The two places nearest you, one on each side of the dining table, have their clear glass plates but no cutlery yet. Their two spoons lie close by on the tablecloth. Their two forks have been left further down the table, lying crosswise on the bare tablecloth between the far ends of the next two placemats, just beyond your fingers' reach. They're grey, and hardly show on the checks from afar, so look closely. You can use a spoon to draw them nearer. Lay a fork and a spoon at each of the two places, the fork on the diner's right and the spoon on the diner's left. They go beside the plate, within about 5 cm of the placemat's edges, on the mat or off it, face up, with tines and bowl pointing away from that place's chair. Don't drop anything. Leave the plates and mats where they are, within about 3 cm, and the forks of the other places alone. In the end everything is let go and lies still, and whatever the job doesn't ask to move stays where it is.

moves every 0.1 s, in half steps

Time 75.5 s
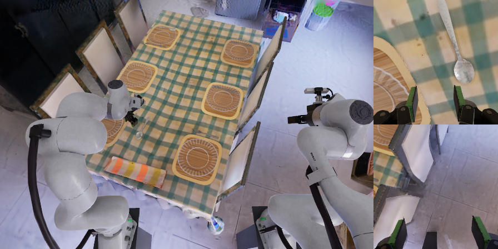C559 R616709376500588547600498504087e603665226 L417787423499600502579502438053e410649330

L608538547497434494500
L588544541496444496500
L553534528496464496500
L526522517496478496500
L507510509496488496500
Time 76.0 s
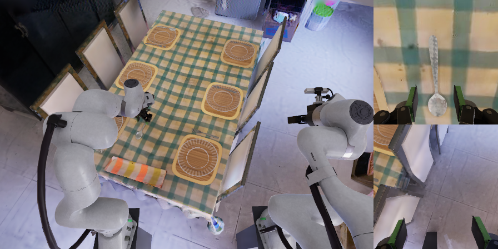C559 R616709376500588547600498504087e603665226 L430793429498600501592502461053e415655337

L502500504496492496500
L502498502496494496500
L506498499496496496500
L508498499496496496500
L508500497496496496500
L508500497496496496500
L508500497496496496500
L508500497496496496500
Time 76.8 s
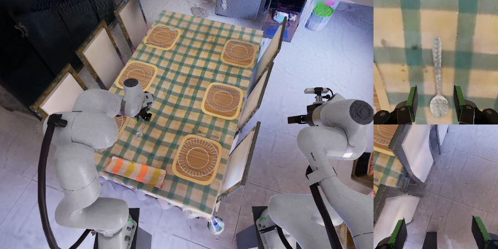C559 R616709376500588547600498504087e603665226 L429793430498600501593502463053e415655338

L508500497496496496500
L506500499
L506500501
hold
hold
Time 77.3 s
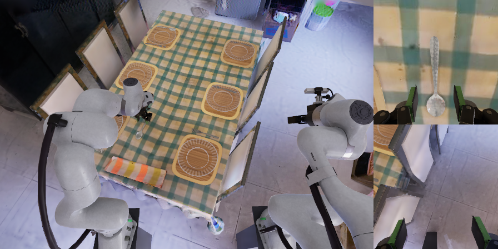C559 R616709376500588547600498504087e603665226 L430793430500600500594500465053e415655338

hold
hold
L498508500
L498512502
L498518502
L495520506
